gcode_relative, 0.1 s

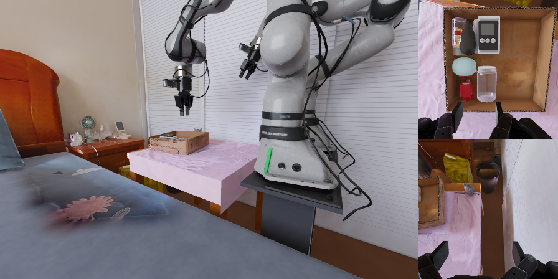R 350 -276 395, 48 -2 -88, -2 -100 1, 89. L 499 95 191, 0 0 -100, 19 -98 0, 50. Camera -120 759 234, 56 -80 -19, -82 -57 0

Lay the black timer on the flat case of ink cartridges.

M2
